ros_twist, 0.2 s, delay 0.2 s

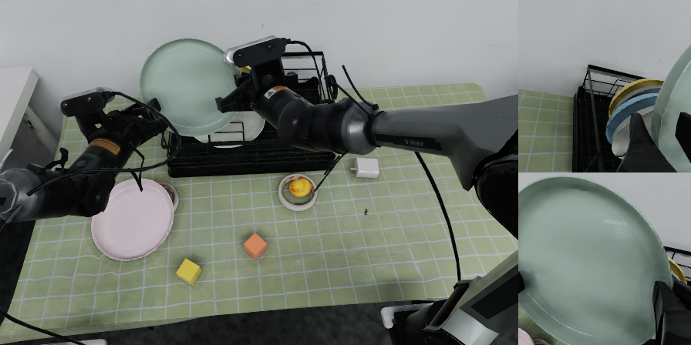R 427 -43 281, 85 35 -39, 37 -93 -3, 5. L 404 133 249, 91 -29 -28, -19 -92 35, 31. Camera -30 -23 702, 52 -6 -85, -10 -99 1

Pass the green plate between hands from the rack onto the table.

right_twist: {linear: {x: 0.000, y: 0.000, z: 0.000}, angular: {x: 0.00, y: 0.00, z: 0.00}}
right_gripper: {position: 0.000}
left_twist: {linear: {x: 0.000, y: 0.000, z: -0.002}, angular: {x: 0.00, y: 0.00, z: 0.00}}
left_gripper: {position: 0.000}
